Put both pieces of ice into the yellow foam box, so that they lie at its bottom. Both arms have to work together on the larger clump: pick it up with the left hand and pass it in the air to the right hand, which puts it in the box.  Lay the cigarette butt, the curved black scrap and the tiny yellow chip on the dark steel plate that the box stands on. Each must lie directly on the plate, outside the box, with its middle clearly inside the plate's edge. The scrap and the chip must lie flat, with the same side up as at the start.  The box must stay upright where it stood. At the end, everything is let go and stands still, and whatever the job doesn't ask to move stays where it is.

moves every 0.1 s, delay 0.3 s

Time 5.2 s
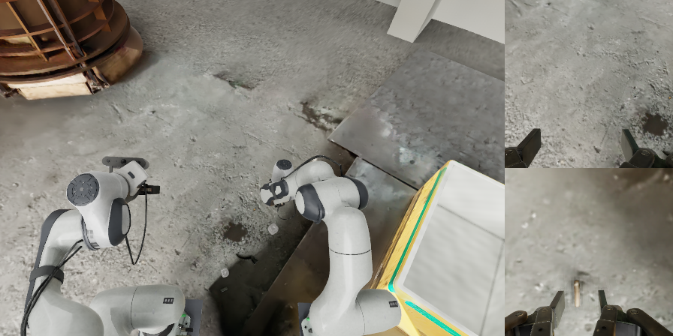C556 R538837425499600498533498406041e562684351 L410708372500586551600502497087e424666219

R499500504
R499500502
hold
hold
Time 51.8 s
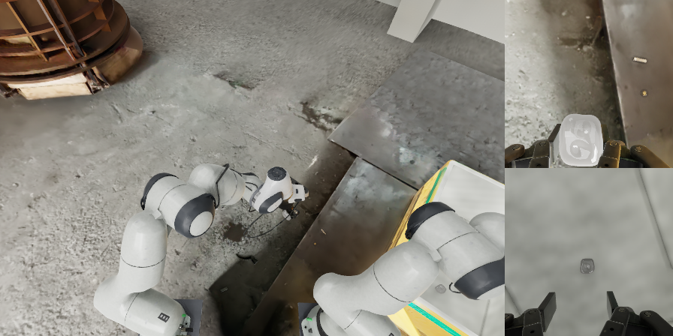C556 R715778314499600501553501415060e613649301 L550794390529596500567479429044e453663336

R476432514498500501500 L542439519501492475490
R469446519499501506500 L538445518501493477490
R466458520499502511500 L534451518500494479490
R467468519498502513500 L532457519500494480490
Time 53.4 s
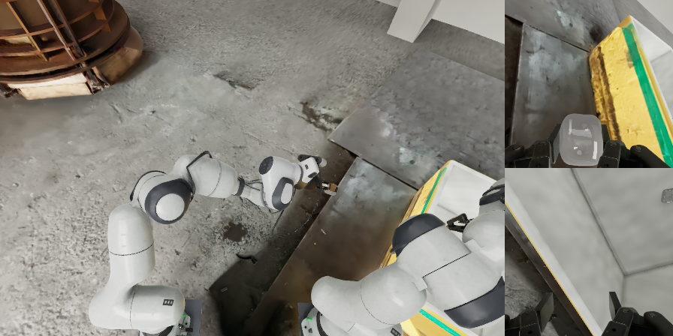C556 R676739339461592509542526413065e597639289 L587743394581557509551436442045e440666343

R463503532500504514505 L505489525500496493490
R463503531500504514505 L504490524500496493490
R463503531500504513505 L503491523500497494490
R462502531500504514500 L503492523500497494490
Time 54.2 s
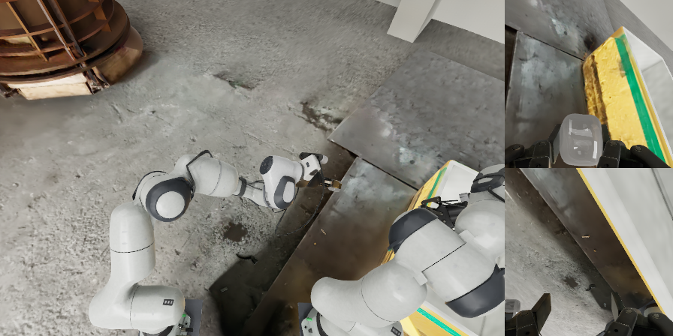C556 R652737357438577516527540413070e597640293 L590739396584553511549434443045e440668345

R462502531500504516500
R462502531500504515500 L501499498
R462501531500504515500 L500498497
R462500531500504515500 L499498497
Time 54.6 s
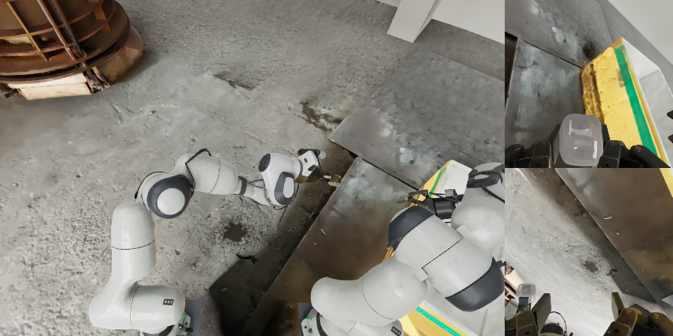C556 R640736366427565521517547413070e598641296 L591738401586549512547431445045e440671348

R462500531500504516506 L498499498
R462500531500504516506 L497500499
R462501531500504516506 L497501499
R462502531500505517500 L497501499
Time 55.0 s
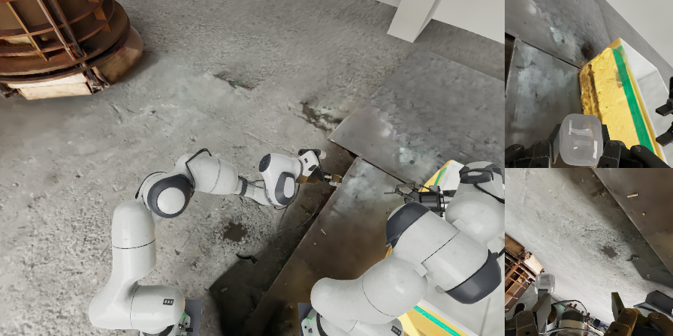C556 R628735375419553525507551414070e598642299 L592738401587549512546430445045e440672348

R461502531500505517500 L497501499
R461502530500504517500 L497501499
R461504528500504516500 L497501499
R460505527500504515500 L497501499
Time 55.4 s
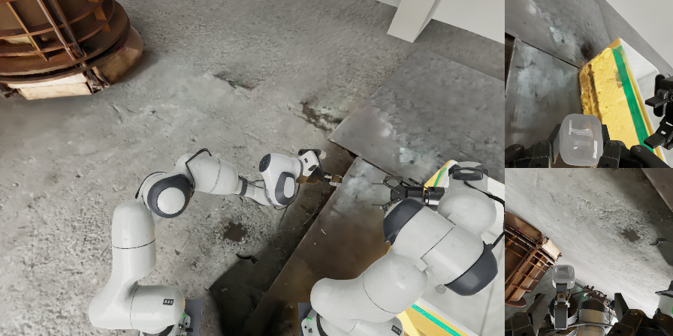C556 R616734384412538530495554416076e599643302 L592738401587549512546430445045e440672348

R459508525499503510500 L497502499
R460509521498502506500 L498503498
R465509519498502502500 L498503498
R471509518 L499502499
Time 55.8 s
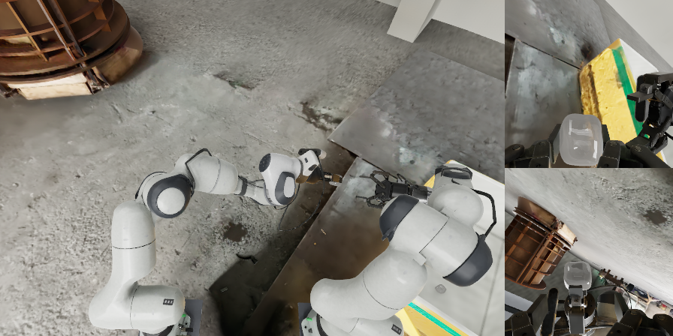C556 R604734393408523533484555418076e599644306 L591737401587549512547431445045e440671348

R477508515498503499500
R486505510498503499500
R489504508498503499500
R491503508498503499500
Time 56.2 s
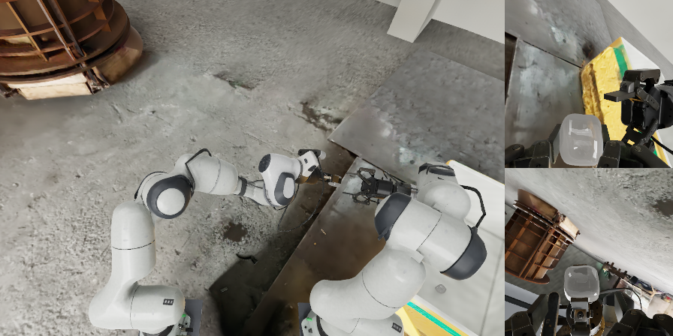C556 R593736398407519532482554418076e597645308 L591738401586550512547431445045e440671347

R491503508499503499500
R490504509499503499500
R492504508498503499500
R492504507498503499500
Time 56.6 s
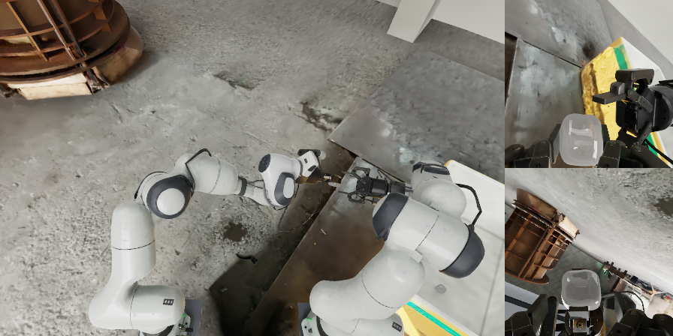C556 R590736399407519532482554418076e596645308 L591738401586550512547431445045e440671347

R492504507498503499500
R491504508499503498500
R493503507499503498500
R495502506499503498500
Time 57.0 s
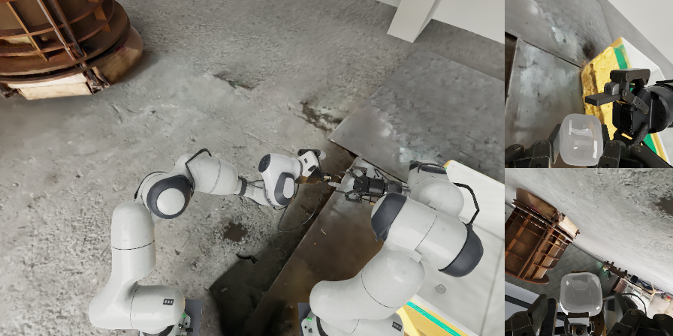C556 R587737400407518532482554418076e595645309 L591738401586550512547431445045e440671347

R497502505499503499500
R499502505499503499500
R500502505499503499500
R500502505499503499500
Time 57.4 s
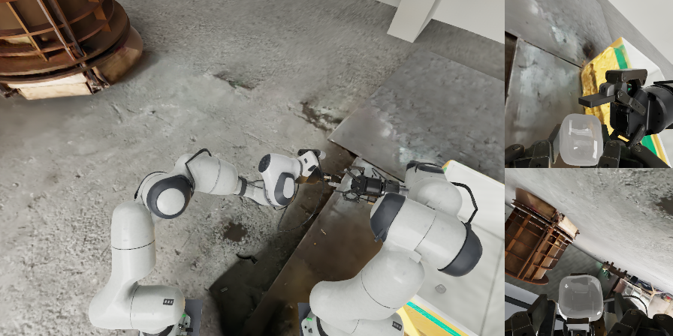C556 R586737401407519532483554418076e595644309 L591738401586550512547431445045e440671347

R499502504499503499500
R499501502
hold
hold
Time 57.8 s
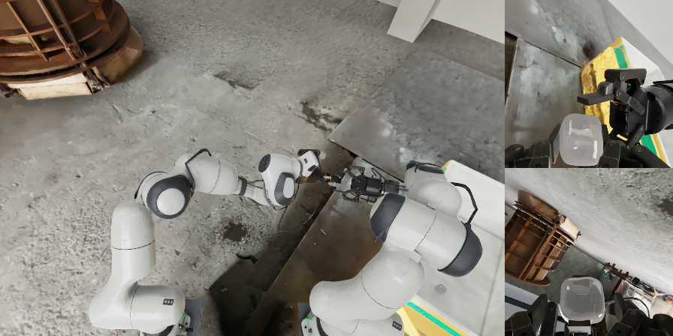C556 R586738402408519533481554418076e594644308 L591738401586550512548431445045e440671347

hold
hold
hold
hold
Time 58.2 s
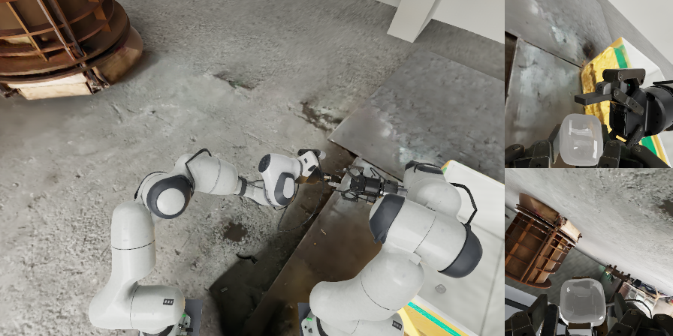C556 R585738402408520535481553418076e594644308 L591738401586550512548431445045e440671347

hold
hold
R500500500500499500460
R500500500500499500460
R500500500500499500460
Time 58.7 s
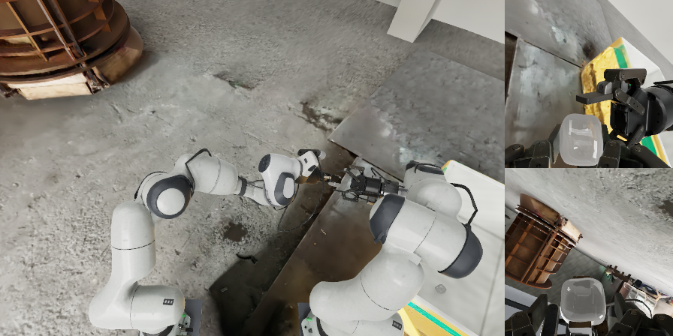C556 R585738402408520535480553418076e594644307 L591738401586550512548431445045e440671347

R500500500500500500460
R500500501500499500460 L501501498
R500500501500499500460 L501501497
R500500501500499500460 L501501497
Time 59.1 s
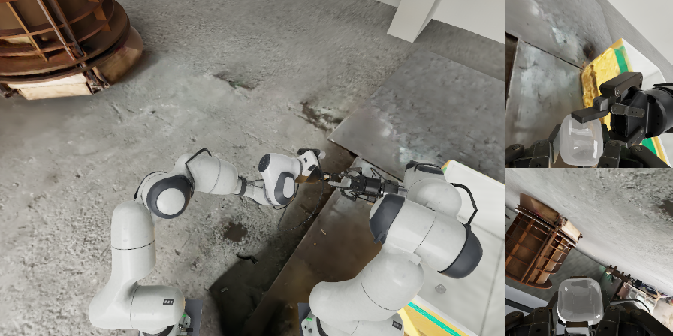C556 R585738402408520535480553418046e594644307 L591738401586549513548431445045e440671347

L501501497
L501501497
L501501497
L501501497
L501501497
L501501497
L501501497
L501501498
L501501497
L501501497
L501501497
L501501497
L502501497
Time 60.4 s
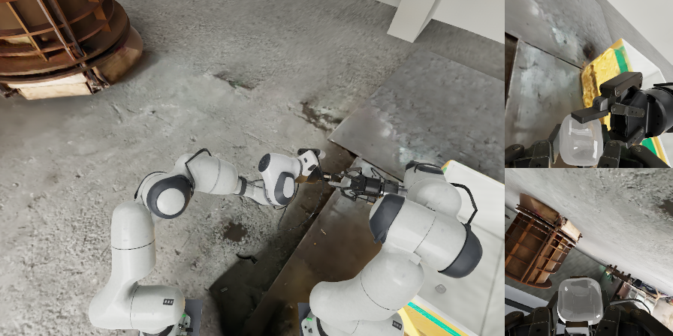C556 R585738402408520535480553418046e594644308 L591738401586549513548431445045e440671347

L502501497
L502501497
L502501497
L502501497
L502501497500501500525
L502500497500501500525
R501500500 L488493494500501500525
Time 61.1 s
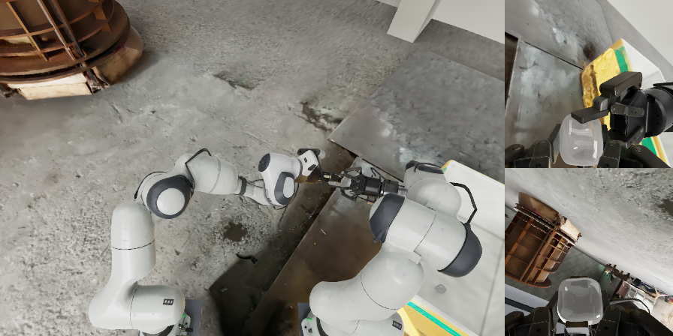C556 R585738402408520534481553417046e594644308 L591738401586549513548431445045e440671347

L474486494501500500520
R501502497 L459480502502498500507
R514497493 L446486501503499503500
R527492489 L439494498504501506500
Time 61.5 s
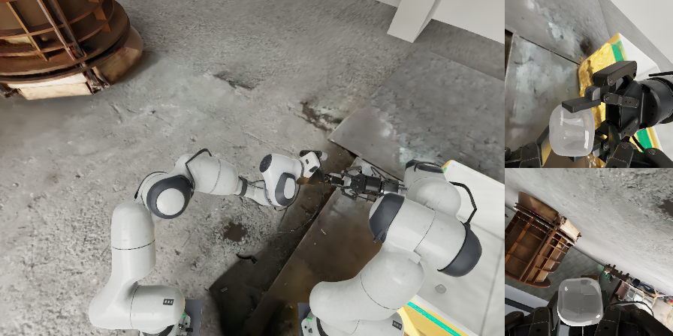C556 R585737403408520533482554418046e594644308 L592737398586550510546430445066e439670347

R533488486 L443501498505502508500
R541485481499500499490 L446513497506503510500
R544485477499499498490 L451521496507504511500
R545486475498499497490 L454526495507505512500
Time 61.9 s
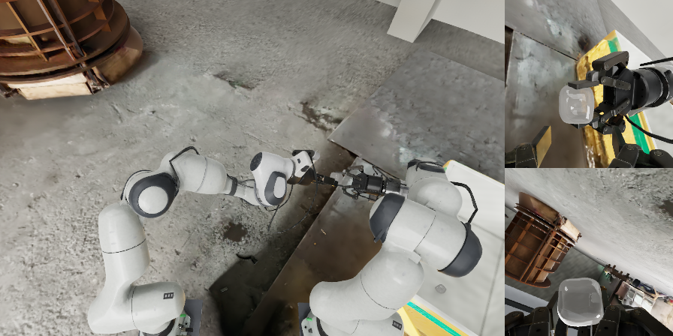C556 R588736402408520534481554418046e594644308 L582734394586551507545430444070e430666346

R546491473497497492490 L456528495507506512500
R545495472496495488490 L457528496508506512500
R544497472496494486490 L457528498508506512500
R543498472496493485490 L457529498509506513500
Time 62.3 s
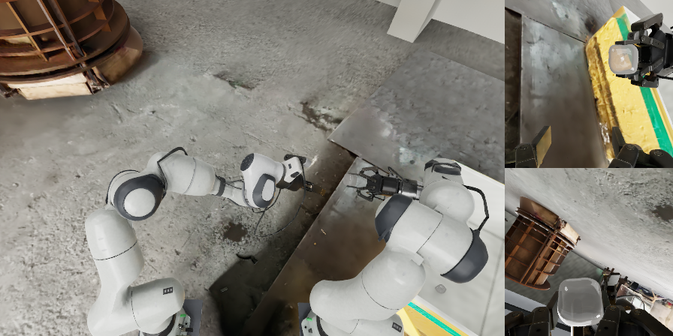C556 R601732398409524534483553417046e597644306 L570742388581559502548437439070e423661342

R543500471496493484490 L457529499509506513500
R542501471496494485490 L458528501509506513500
R543503471496494484490 L459528502509506513500
R543504470496494484490 L459528502509506513500
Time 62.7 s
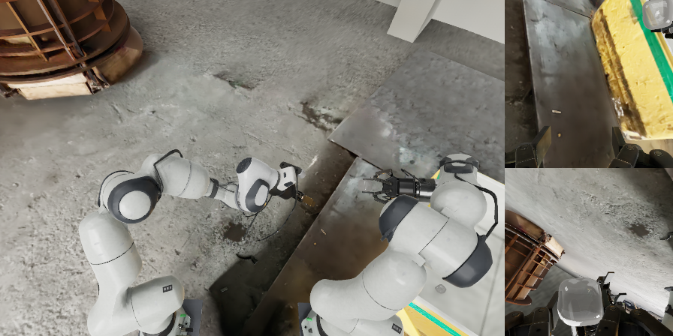C556 R614733391412539527496551414046e598644305 L561752382573568496548444432070e421658339

R543505471496494484490 L460527502509506512500
R544506472496494482490 L460527502509506512500
R545507472497493481490 L460528501509506512500
R545506471497493480490 L460528501510507512500
